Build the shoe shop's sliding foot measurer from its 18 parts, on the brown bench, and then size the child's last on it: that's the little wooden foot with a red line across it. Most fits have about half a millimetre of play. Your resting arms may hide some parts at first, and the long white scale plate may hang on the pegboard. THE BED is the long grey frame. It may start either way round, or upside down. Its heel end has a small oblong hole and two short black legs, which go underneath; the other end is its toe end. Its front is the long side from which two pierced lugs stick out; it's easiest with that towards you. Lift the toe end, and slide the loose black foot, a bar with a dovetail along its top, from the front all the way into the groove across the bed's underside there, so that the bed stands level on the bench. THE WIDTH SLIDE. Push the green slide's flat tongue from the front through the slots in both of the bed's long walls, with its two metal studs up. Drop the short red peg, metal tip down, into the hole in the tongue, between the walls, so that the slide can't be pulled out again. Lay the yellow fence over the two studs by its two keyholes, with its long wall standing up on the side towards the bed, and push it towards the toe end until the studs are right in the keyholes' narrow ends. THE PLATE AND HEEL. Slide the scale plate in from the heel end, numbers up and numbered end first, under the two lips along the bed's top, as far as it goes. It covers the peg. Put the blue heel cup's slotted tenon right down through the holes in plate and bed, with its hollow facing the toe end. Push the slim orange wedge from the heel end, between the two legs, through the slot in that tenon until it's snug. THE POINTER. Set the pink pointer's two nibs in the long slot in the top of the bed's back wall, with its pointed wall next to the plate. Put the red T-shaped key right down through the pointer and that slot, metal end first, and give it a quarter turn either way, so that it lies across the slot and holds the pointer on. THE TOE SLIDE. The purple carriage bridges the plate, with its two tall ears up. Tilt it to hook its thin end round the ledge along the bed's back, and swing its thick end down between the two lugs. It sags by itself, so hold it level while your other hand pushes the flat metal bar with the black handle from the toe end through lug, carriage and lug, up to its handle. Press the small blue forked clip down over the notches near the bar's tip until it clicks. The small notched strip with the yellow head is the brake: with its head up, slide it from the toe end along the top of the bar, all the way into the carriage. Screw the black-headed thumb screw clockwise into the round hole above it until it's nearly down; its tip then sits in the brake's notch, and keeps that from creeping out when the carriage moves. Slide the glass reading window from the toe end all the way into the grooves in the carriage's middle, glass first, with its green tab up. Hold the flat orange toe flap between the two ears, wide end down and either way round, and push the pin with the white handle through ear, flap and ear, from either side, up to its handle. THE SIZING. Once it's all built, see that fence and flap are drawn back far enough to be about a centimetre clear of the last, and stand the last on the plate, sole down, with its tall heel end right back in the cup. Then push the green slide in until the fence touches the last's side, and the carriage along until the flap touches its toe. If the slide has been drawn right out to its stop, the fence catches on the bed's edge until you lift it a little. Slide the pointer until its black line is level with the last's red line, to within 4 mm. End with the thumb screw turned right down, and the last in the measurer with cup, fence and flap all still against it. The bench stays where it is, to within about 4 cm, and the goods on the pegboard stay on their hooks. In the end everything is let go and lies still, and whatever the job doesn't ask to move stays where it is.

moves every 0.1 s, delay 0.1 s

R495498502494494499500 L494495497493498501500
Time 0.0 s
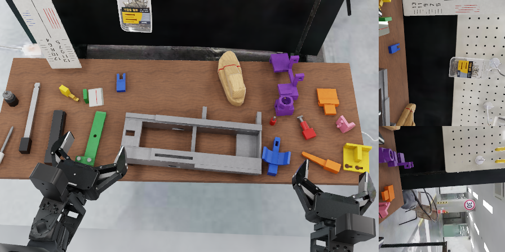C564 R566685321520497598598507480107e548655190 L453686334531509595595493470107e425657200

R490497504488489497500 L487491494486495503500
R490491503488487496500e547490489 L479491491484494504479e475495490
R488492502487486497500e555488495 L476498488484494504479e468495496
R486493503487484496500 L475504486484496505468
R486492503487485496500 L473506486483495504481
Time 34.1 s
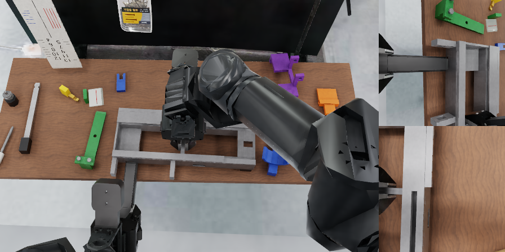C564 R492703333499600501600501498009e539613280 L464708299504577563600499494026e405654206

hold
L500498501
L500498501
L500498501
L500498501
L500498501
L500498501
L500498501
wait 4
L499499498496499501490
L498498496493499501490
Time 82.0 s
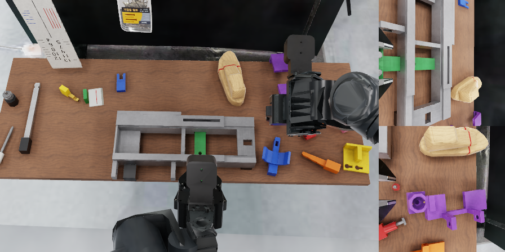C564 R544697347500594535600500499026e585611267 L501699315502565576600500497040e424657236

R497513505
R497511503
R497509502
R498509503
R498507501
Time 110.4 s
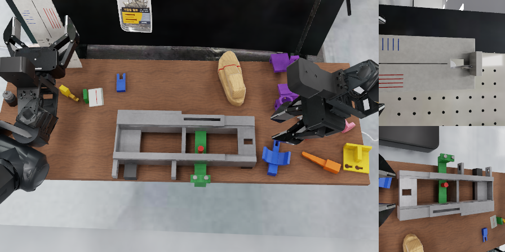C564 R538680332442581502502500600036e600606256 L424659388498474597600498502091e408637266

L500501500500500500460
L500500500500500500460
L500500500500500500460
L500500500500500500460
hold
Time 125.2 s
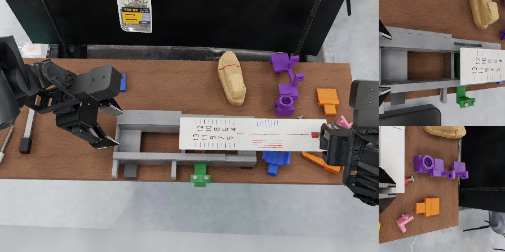C564 R567687335500576565600501499008e609615233 L458690336552585499497501400062e387601276

R524503500 L483519497499499497500
R526503499 L492521498499499499500
R532504499501500499493 L500527500500500498500
R536504500e505495490 L499527498
R531505498 L503515497
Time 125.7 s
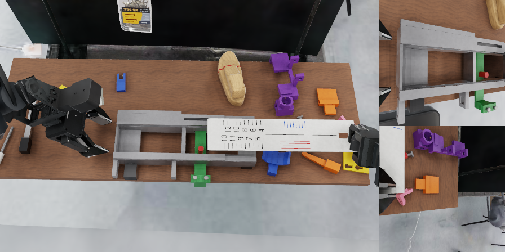C564 R581688335501575566600500499008e612610229 L452702337557582499498500400062e387608274

R528506498 L507505499
R528505498 L508501500
R520503499 L505501499
R516503499 L503500500
R514503499
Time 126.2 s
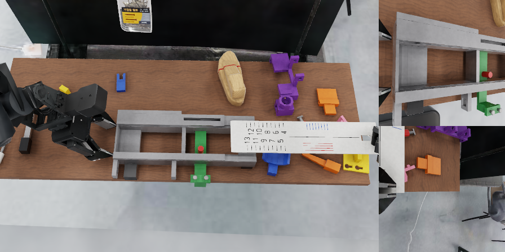C564 R591689335501575566600500499008e613609227 L454704336557582499498500400062e389610275

R515503499
R513503499
R511503499
R510503499
R510503498
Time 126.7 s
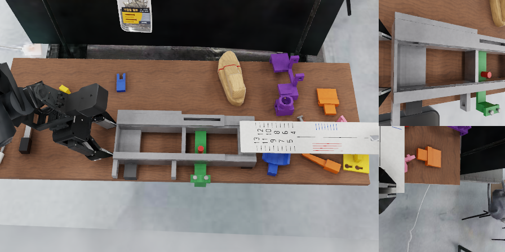C564 R596690335501575566600500499008e614608226 L454704336557582499498500400062e389610275

R511503498
R508503498
R505502498
R502502498
R502502498
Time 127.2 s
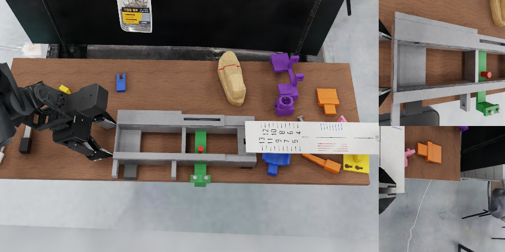C564 R599690335501575566600500499008e614607226 L454704336557582499498500400062e389610275

R502502498
R502502498
R502502498
R502502499
R502501499
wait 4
R497504500502500499493
R495508501503500499493
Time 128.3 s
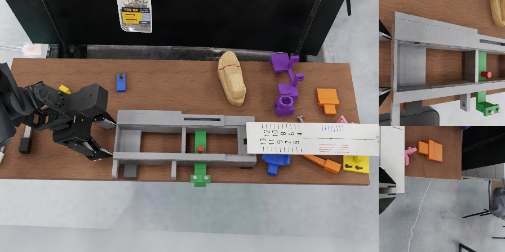C564 R600691335502575567600499498008e614608226 L454704336557582499498500400062e389610275

R494511498
R496509497
R497505497
R495503495
R492502496499500500493
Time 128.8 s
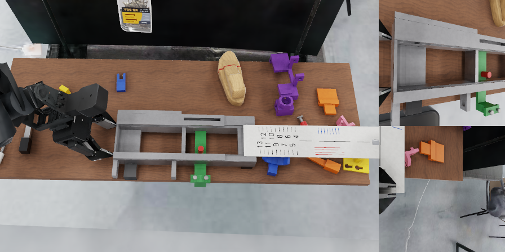C564 R598694334502573568600498498008e613609226 L454704336557582499498500400062e389610275

R491503497497500500493
R488502499497499500493
R487501501498499500493
R489501501
R489501501498499501493
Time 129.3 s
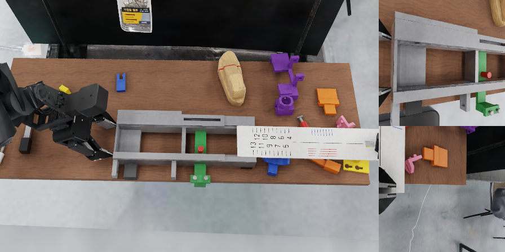C564 R594694333503575566600498498008e613610226 L454704336557582499498500400062e389610275

R489501501
R490501502
R491501501
R494501500
R495501500
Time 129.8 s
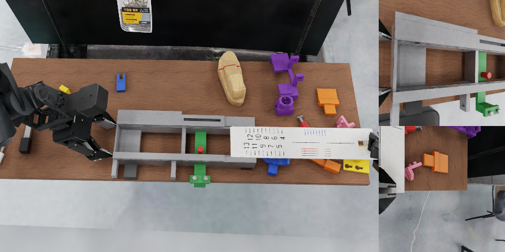C564 R591695334502576565600499498008e612611228 L454704336557582499498500400062e389610275

R496500500
R496500500
R496500500
R496500500
R496500500
R497501500
R497501500
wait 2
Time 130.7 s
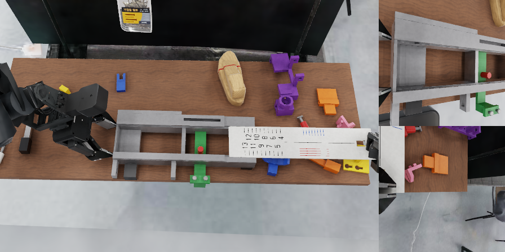C564 R590695334502576565600499498008e612612228 L454704336557582499498500400062e389610275

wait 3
R498501498
R496501496500501500493
R493502496
R493502497
R491502498
R490502498
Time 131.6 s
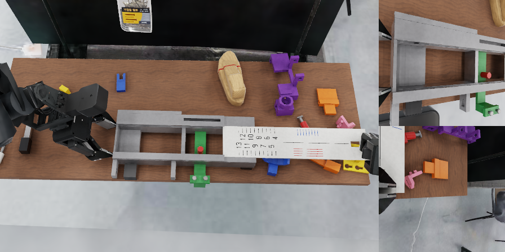C564 R587695333502576565600499498008e612612228 L454704336557582499498500400062e389610275

R488502498
R488502498
R489502499
R491501499
R493501499
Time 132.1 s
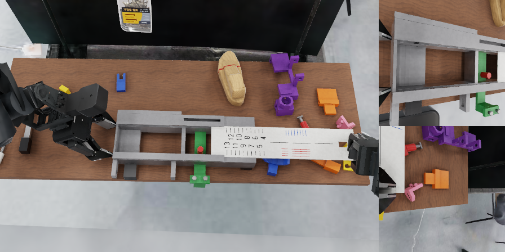C564 R581695333502576565600499498008e610614229 L454704336557582499498500400062e389610275

R494501499
R494501499
R494501499
R495501499
R498501499
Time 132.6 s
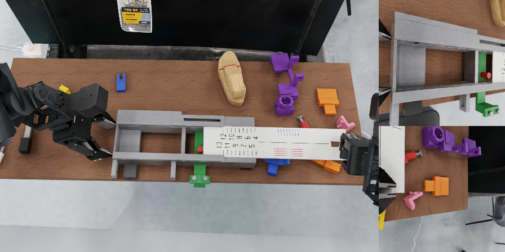C564 R577695333502576565600499498008e610616230 L454704336557582499498500400062e389610275

hold
hold
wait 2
R488500499
R475500499
R465500500
